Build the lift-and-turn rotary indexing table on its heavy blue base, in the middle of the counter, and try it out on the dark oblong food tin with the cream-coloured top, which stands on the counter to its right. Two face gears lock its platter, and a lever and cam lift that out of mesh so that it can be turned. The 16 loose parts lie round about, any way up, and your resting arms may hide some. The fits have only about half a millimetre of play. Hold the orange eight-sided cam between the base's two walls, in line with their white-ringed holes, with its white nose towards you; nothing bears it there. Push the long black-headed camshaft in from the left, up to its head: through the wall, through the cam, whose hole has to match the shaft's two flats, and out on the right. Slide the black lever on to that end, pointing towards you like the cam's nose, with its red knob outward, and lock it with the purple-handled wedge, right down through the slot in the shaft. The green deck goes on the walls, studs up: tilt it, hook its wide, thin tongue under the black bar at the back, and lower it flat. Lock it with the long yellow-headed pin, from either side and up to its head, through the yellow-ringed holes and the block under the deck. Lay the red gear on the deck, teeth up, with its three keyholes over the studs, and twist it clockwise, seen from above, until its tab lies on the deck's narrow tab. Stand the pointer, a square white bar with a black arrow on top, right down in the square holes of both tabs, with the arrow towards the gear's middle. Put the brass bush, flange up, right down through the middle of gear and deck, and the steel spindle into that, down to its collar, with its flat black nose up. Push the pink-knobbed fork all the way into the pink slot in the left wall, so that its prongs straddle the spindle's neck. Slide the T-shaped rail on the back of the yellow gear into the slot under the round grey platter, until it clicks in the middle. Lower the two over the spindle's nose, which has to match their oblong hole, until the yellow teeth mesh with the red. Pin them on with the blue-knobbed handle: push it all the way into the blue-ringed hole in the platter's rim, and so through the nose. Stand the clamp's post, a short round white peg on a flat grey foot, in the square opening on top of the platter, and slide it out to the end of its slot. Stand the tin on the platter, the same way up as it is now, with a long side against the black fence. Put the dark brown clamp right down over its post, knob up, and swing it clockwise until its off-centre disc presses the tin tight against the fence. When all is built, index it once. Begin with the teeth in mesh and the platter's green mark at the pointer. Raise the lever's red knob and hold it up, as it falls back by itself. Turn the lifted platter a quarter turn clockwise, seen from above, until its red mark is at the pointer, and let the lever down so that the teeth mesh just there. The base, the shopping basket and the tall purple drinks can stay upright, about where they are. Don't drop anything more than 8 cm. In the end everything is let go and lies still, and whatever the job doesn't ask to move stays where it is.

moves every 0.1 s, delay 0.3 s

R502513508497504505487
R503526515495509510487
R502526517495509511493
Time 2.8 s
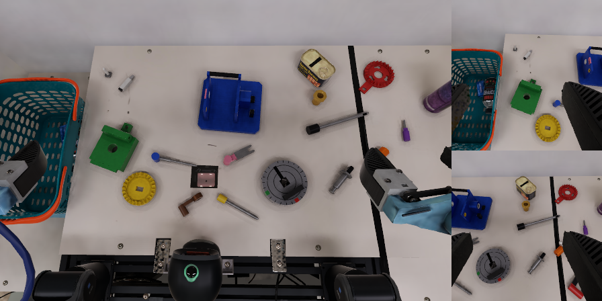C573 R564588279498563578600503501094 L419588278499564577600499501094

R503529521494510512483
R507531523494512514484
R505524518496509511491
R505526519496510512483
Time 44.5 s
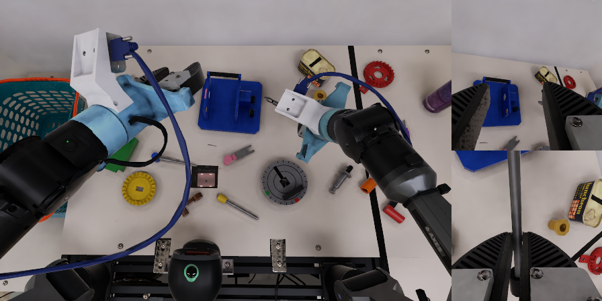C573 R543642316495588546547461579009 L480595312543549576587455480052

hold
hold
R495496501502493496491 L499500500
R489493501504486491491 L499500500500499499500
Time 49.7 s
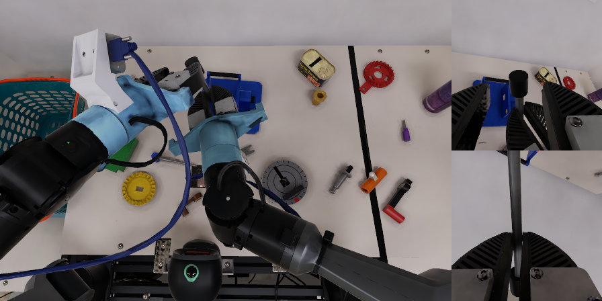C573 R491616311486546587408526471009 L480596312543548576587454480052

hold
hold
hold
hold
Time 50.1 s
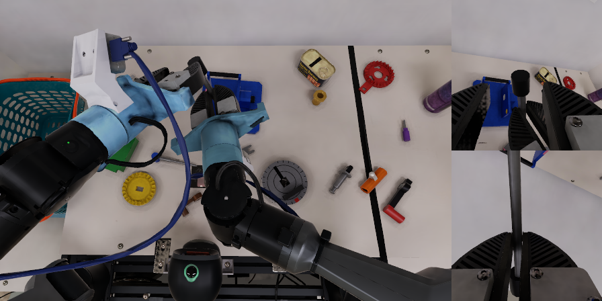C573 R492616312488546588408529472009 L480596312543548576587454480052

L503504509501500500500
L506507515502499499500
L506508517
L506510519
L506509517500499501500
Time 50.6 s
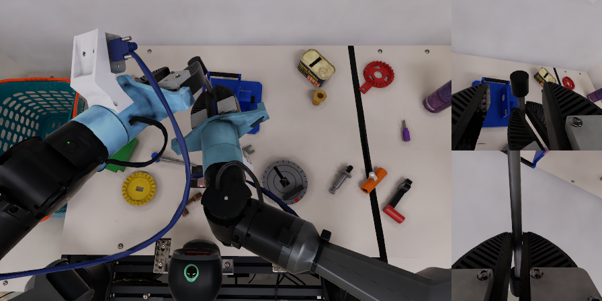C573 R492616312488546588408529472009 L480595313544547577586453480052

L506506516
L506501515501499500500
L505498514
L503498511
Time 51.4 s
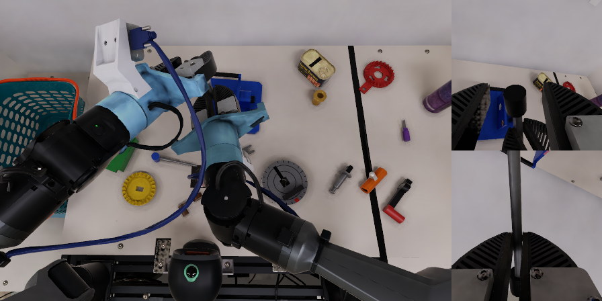C573 R492616312488546588408529472009 L484598319543546577586453479052

L500508503
L500506503
L499505503
L499505503
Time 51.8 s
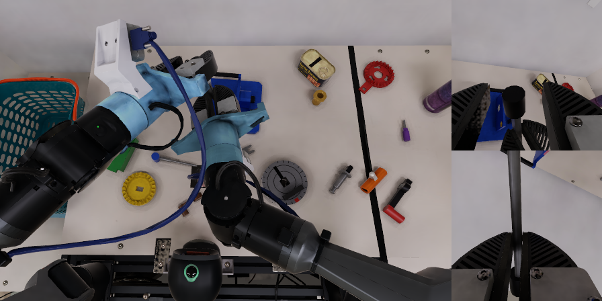C573 R492616312488546588408529472009 L484598320544545578586453479052

L499505503
L500505503
L500504502
L500503502
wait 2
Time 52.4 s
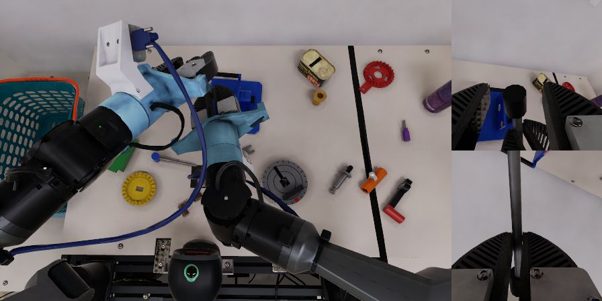C573 R492616312488546588408529472009 L485599320544546578586453479052

L500500500500500500460
L500500500500500500460
L500500500500500500461
L500500500500500500477
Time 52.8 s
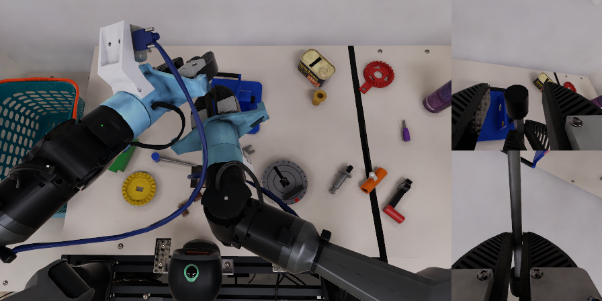C573 R492616312488546588408529472009 L485600320543546577586453480045

L500500500500500500477
L500500500500500500477
hold
hold
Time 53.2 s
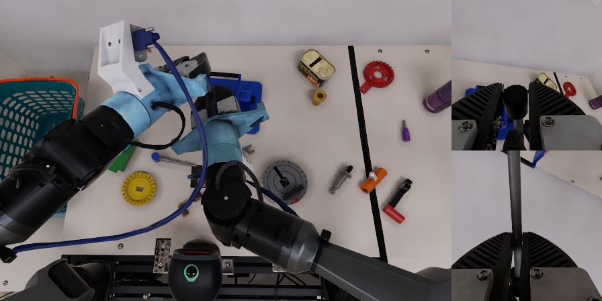C573 R492616312488546588408529472009 L485600320544546577586453479024

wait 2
R500500500500500500514
R500500500500500500509
R500500500500500500506
R501502499 L500496500
R501503499 L500493500
R501503499 L500493500
R504500489499501500500 L500493500
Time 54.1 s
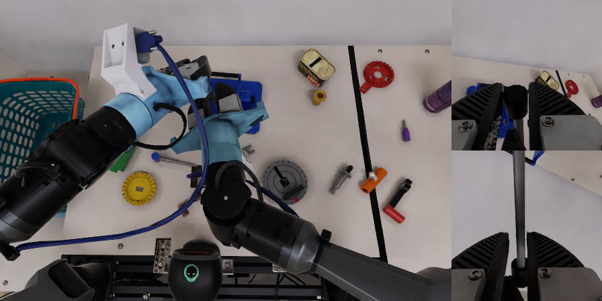C573 R492615312488545588408529472018 L485601320543547577586454480024

R507498482498501501500 L500494500
R509497478 L500494500
R508497480 L500495500
R506498483 L500495499
R505499485 L500497499
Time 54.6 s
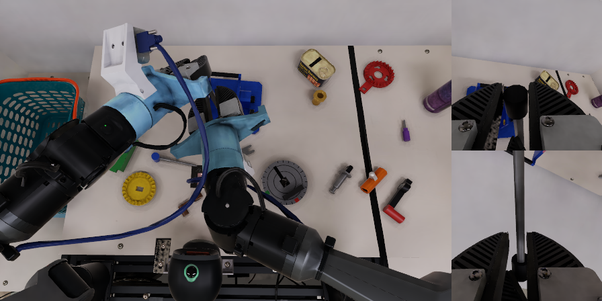C573 R492614309487545588408529472018 L485601320543547577586454480024

R504500487 L499498499
R504500489 L499498499
R504501491
R501501495499500498500
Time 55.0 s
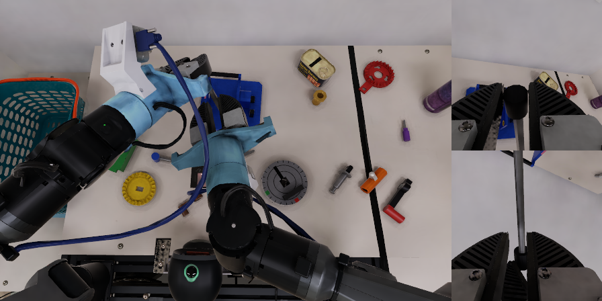C573 R493612304487545588408527473018 L485601320543547577586454480024

R499500499
R498501500500500498500
hold
R499503500
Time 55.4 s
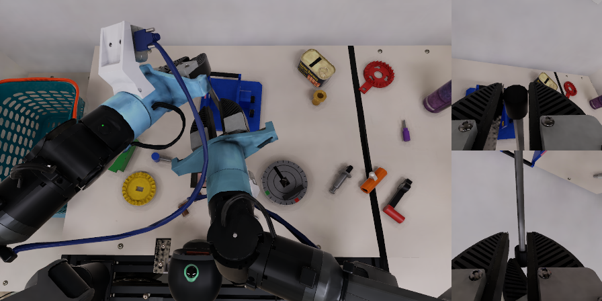C573 R494611302488545588408528473018 L485600320543546577586453480024

R499502500
R499502500
R499502499
hold
hold
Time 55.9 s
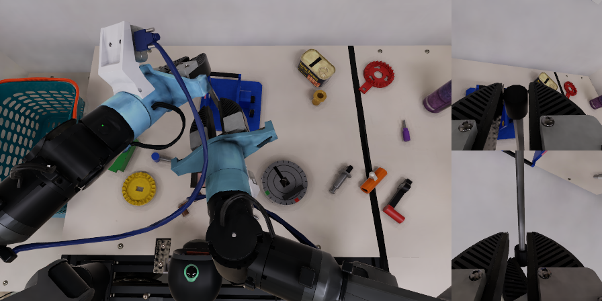C573 R494611302488545588408529473018 L484600320543546577586453480024

hold
hold
R509505499496504507500
R518510497493508513500
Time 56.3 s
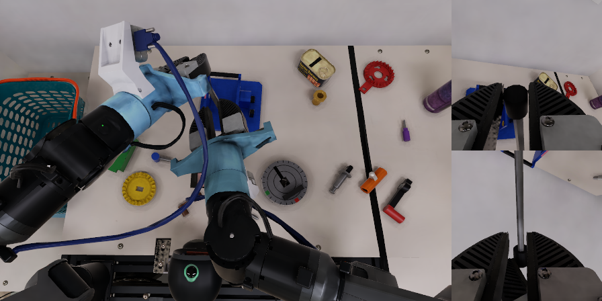C573 R493611302488546588408529473018 L484600320543546577586453480024

R525514495491512518500
R529515495490514521500
R528515495490515521500
R527514495490515520500
R526514495491515519506
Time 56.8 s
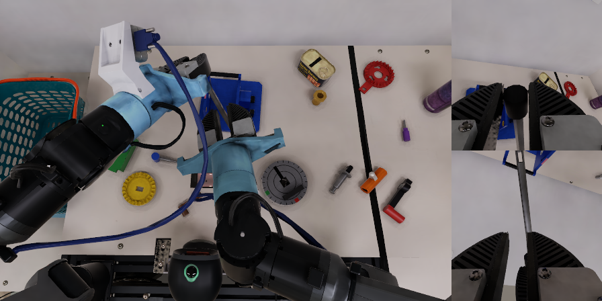C573 R498613301490550586404517479018 L484600320543546577586453480024

R526514495491515519506
R527514495491516519507
R526514495492516519500
R526514495492517519505
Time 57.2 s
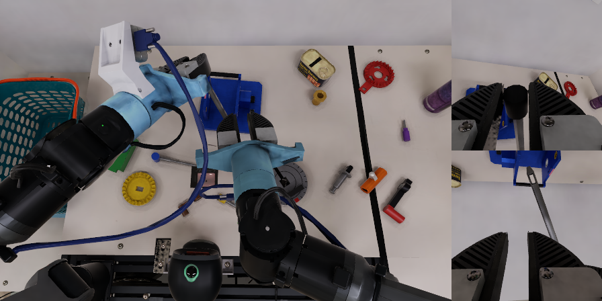C573 R505617299494556582400496495021 L484600320543546577586453480024

R525515495492517519500
R525515495493518519505
R524514495493518519500
R523513495494519519505
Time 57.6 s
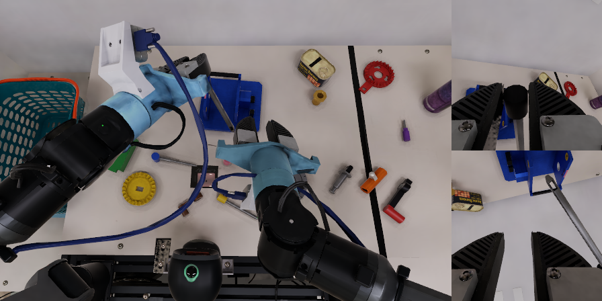C573 R513620298498562578404478515028 L484600320543546577586453480024

R522513495494519519500
R521513494495519519500
R521513494495519519500
R521513495495519518505
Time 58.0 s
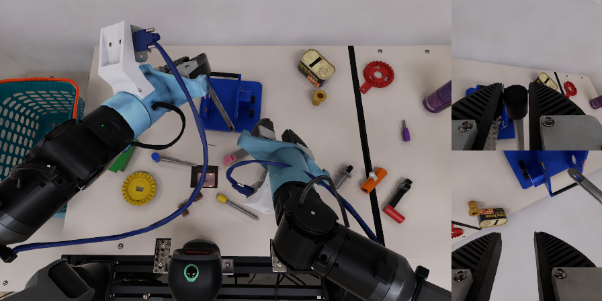C573 R521623298503568574414464536034 L484600320543546577586453480024

R520513495495519518505
R519513495496520518506
R519513495496520518500
R518512495497521517500
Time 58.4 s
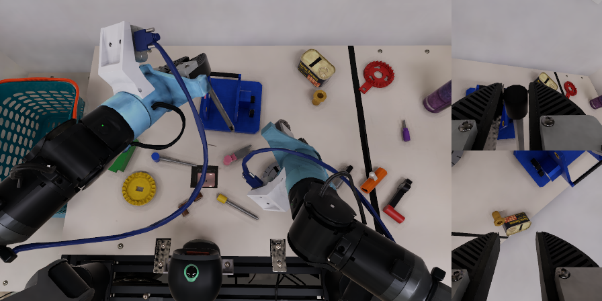C573 R528626297507572569432453556038 L484600320543546577586453480024

R518512495497521517500
R518512496497521516505
R518511496497522516505
R517511496498522516505
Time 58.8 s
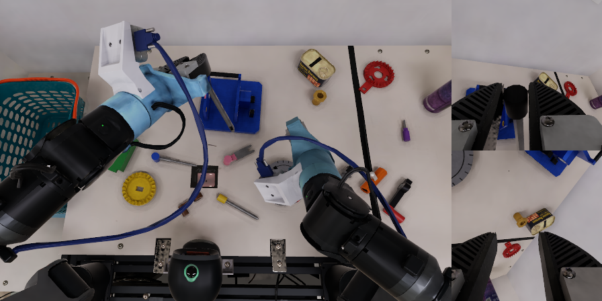C573 R535629297510576564451447570043 L484600320543546577586453480024

R517511495499522516500
R517511495499522515500
R517511496499522515500
R516511497499522515500
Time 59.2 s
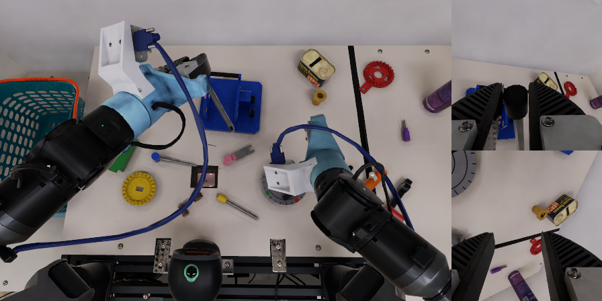C573 R542632296515580558481445581049 L484600320543546577586453480024

R515511497499523515500
R515510496500523514500
R515511496500523514500
R515511497500523513500
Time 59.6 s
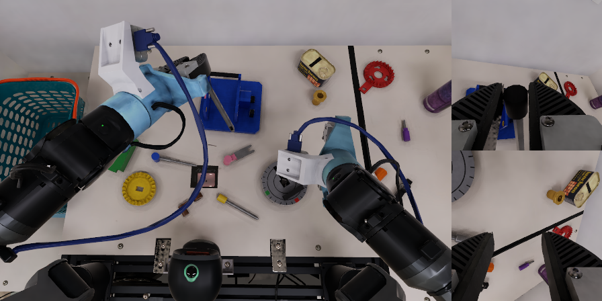C573 R550635296518584552508446584049 L484600320543546577586453480024

R515511497500524513500
R514511498500524512500
R514512498500524512500
R514512498500524512500
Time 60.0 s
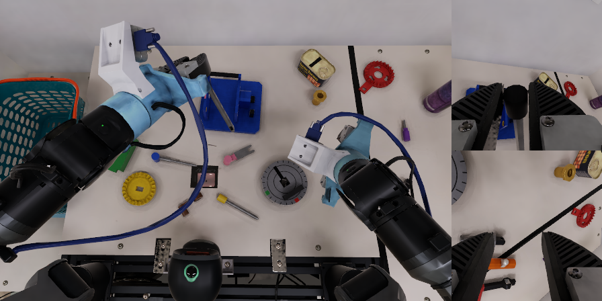C573 R556637295521586546536450579049 L484600320543546577586453480024

R514512498501524512500
R514512498501524511500
R513512499501524511500
R514512498501524511500
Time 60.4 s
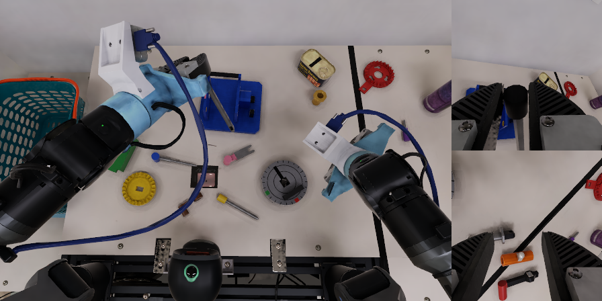C573 R563640294523589539560455566049 L484600320543546577586453480024

R514512499501525511500
R513511499501525510500
R513511500502525510500
R513509501502525510500
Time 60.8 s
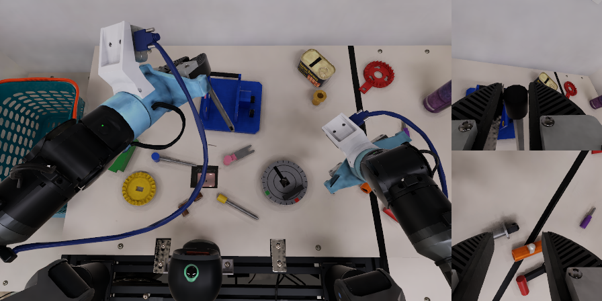C573 R570643293524592532579462548049 L484600320543546577586453480024

R514508502503525510500
R514508502503525509500
R513508503503525509500
R514508503503525509500
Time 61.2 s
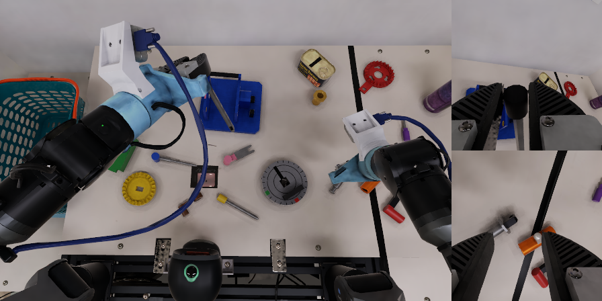C573 R575646291524594525591469528049 L484600320543546577586453480024

R514507503504525509500
R514507503504525508500
R514507503504526508500
R514508504504526508500
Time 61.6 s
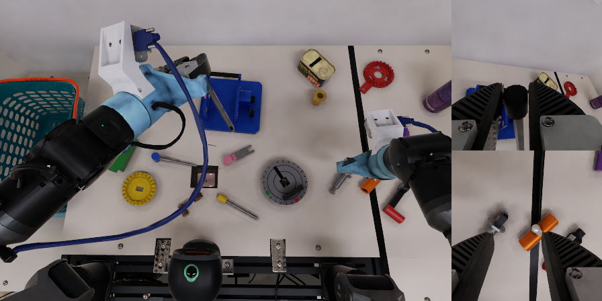C573 R582649290522596518597478499049 L484600320543546577586453480024

R515508504504526508500
R515508504504526507500
R515507504504526507500
R514507504504524507500
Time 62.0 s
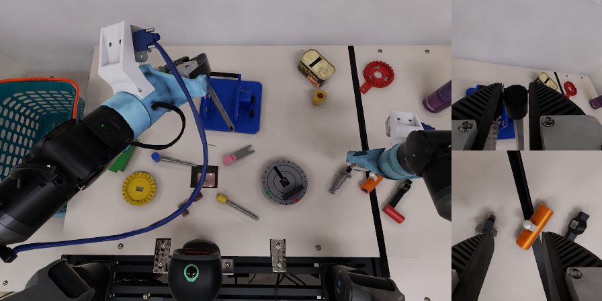C573 R588652288519597513595485473049 L484600320543546577586453480024

R513506504504521506500
R511505504503518505500
R507503505503512503500
R506502505503511502500
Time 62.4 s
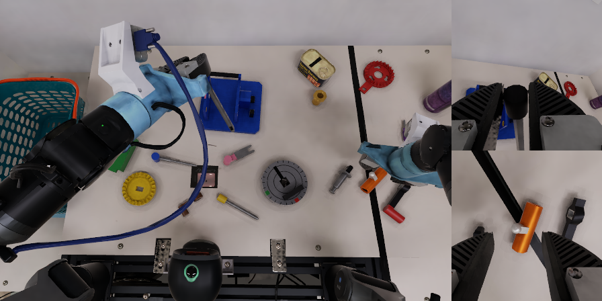C573 R593655286515598508585491449049 L484600320543546577586453480024

R507503504503512503500
R509503503503514503500
R509504503504514503500
R506503504503510502500
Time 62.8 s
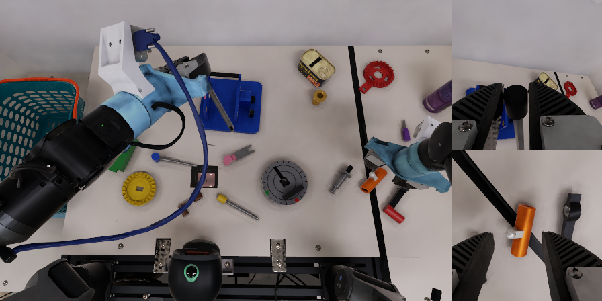C573 R596656286513599507578494438049 L484600320543546577586453480024

R504501505503507501500
R502500505503504501500
R502500505503503501500
R502500505503502500500
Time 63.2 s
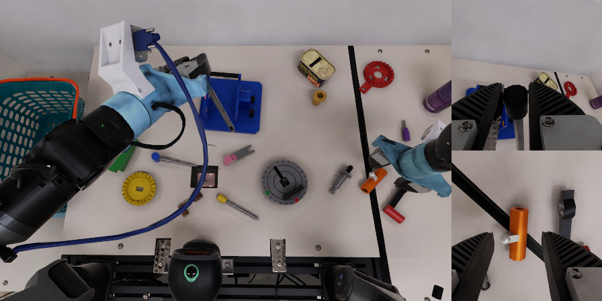C573 R598658285511599506571496430049 L484600320543546577586453480024

R502500505503502500500
R501500504503502500500
R501500503
hold
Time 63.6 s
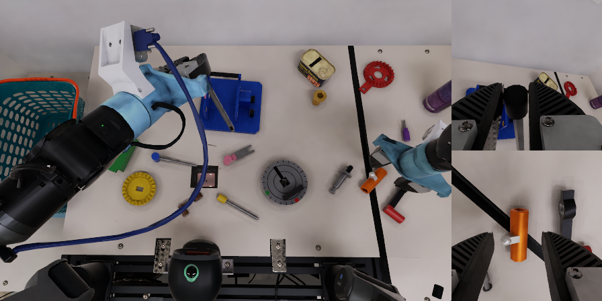C573 R598658285511599506570497428049 L484600320543546577586453480024

hold
hold
hold
R500511496
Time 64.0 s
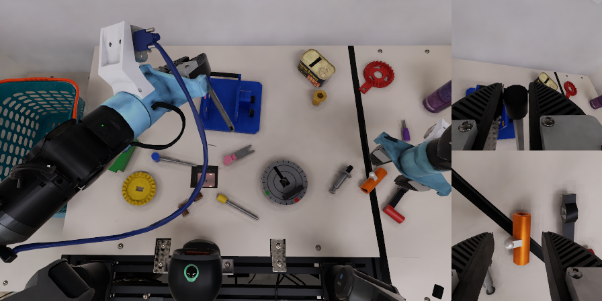C573 R599658286511599508569498427049 L484600320543546577586453480024

R500520495
R500525494499500501500
R500519495
R502515497
R503513499
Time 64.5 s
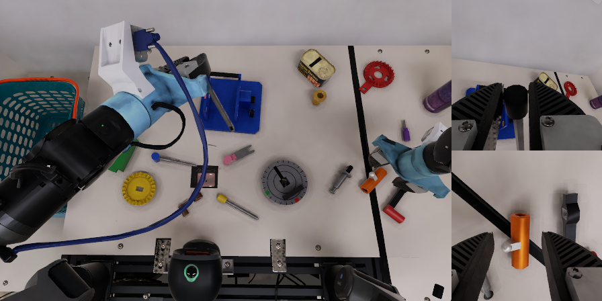C573 R599661286511599509568499427049 L484600320543546577586453480024

R503514499
R502513499499499499500
R502512499
R501509498
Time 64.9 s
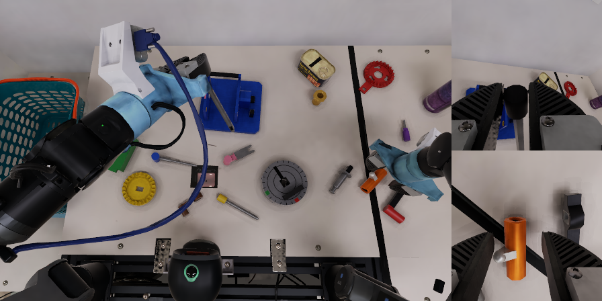C573 R600666285511599508567499426049 L484600320543546577586453480024

R500504501500499500500
R500500503
R500499504501500500500
R500499504
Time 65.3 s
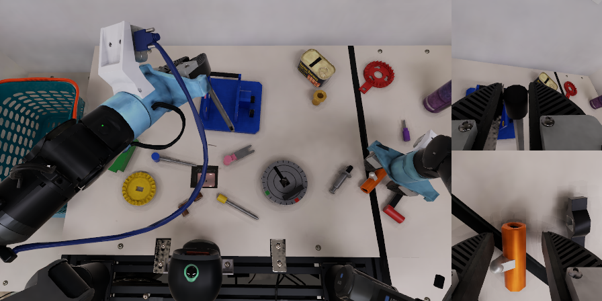C573 R600669285511599509567499426049 L484600320543546577586453480024

R500499503
R500499503
R500499502
R500499502
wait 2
R500500501500500500460
R500500500500500500460
R500500500500500500464
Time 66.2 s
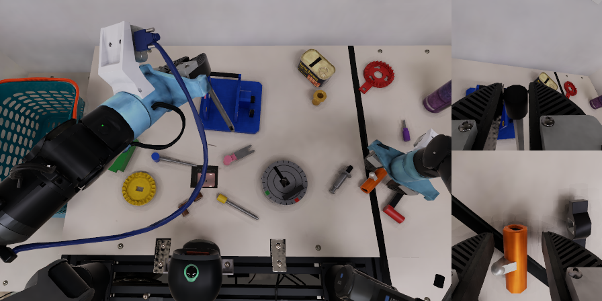C573 R600669286511599509567499426049 L484600320543546577586453480024

R500501500499500500477
R500501500499500500476
R500500499500500500476
hold
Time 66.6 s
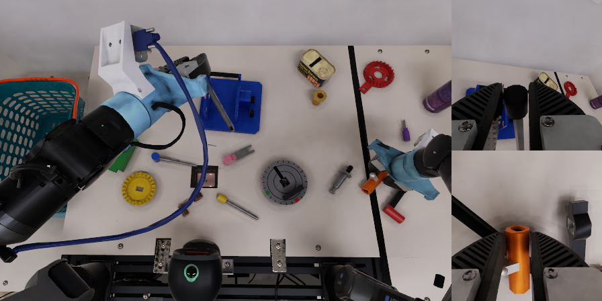C573 R600668286511599510567499426024 L484600320543546577586453480024

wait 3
R494484501499494499490 L489489506497495495490
R488467503498489497490 L479477511494489489490
R480460509497485497490 L474476514492486486490
R476461512497484497490 L475479515492487485490
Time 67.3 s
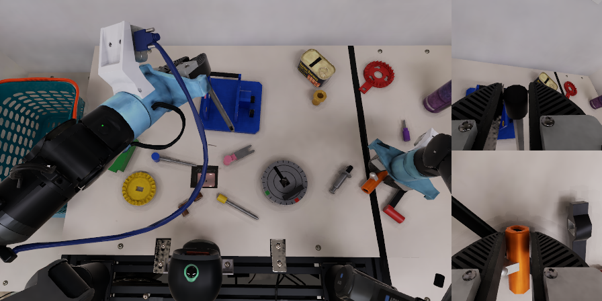C573 R600668287511599510567500426024 L484600320543546577586453480024

R479471509497486497490 L481487512494490488490
R477474510497485497490 L482493511493490489490
R475474512497483496490 L481496512491489490490
R479478510498485496490 L485498511492491491490
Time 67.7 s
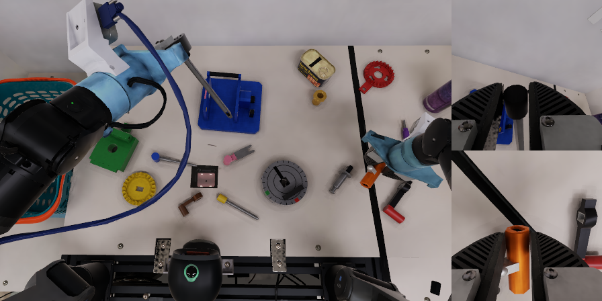C573 R593658291512599509577497436024 L476594324538547579581442496024

R477479511498483495490 L482500514491490490490
R474479511498481494490 L480503516490489488490
R481482509498485495490 L485504513491491490490
R478484510499483495490 L483504514491490489490
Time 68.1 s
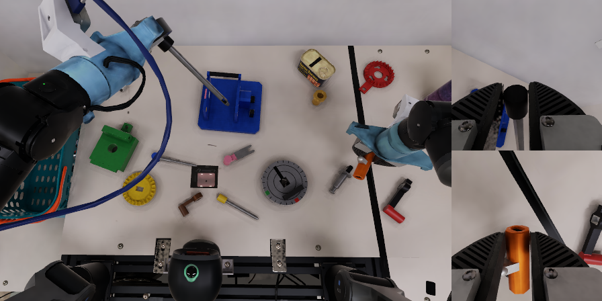C573 R585652295512599510585494448024 L471592327534549580575435508024

R475485512499481494490 L480503516489489488490
R469486516500477493490 L476503519488487485490
R467487518501476493490 L473503519488486484490
R468489518502475493490 L473505519488486483490
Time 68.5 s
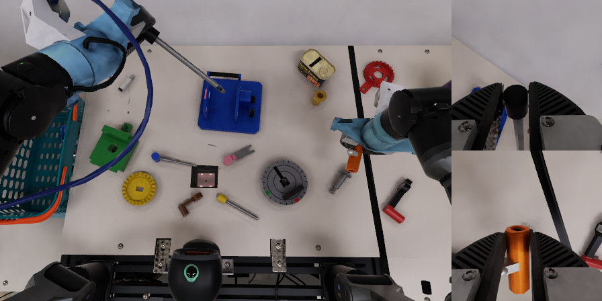C573 R576646300515598512594490466024 L464592331531553579565428523024

R468490517502475493490 L473505519488487482490
R467492518501476493490 L474512519486488483490
R467493519501476493490 L476517518486489484490
R470495518501478493490 L482530515484491487490
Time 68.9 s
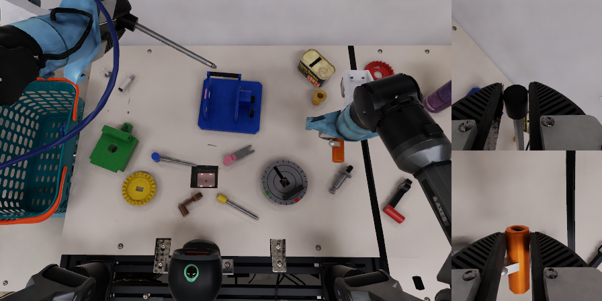C573 R563642306516597518599485492024 L455592336527558577548423541024

R473495516501479492490 L487540512484492490490
R478496514501482493490 L491541509485494492490
R480496513501484494490 L494543507486496494490
R480497513501485494490 L496547505485497494490
